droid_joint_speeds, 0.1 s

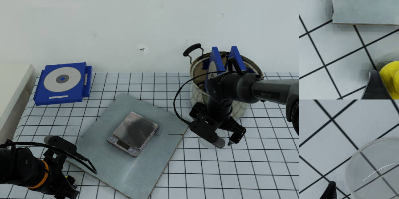R joints 20 126 -81 -6 45 -113, 400 -170 30, 9 -5 -99, 65 76 2, 100. L joints -11 96 -27 -18 10 35, 251 236 19, 25 -13 -96, -48 -88 0, 37. Camera 4 0 620, 67 2 -75, 0 -100 -3

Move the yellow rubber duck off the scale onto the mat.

[-0.01, 0.06, 0.01, 0.01, -0.05, -0.01, 0.00, 0.00, 0.00, 0.00, 0.00, 0.00, 0.00, 0.68]
